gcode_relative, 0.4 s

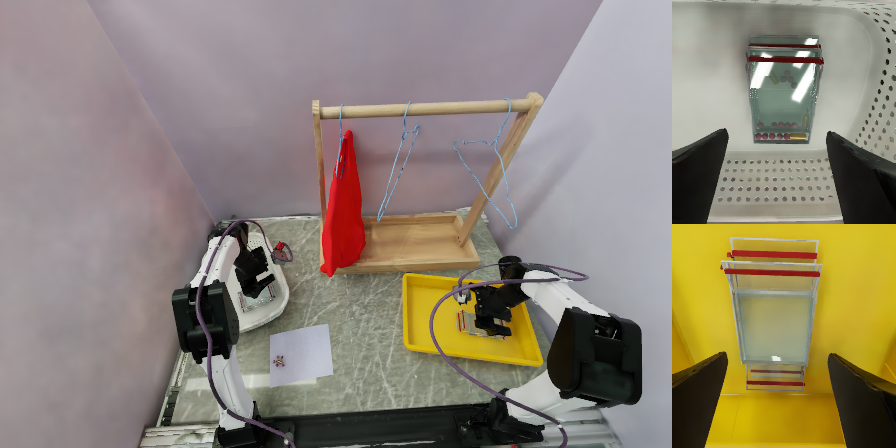R 259 -370 58, 4 26 -96, 98 -21 -2, 85. L 404 350 90, 7 -19 -98, -91 -41 1, 80. Camera -53 73 893, 66 -1 -75, -5 -100 -3

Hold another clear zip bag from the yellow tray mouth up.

T1 G91 G1 X-0.1 Y-0.2 Z-13.3 A-4.5 B0.9 C0.1 S85.6
T2 G91 G1 X-1.3 Y2.3 Z12.4 A-2.9 B-1.3 C0.1 S80.2
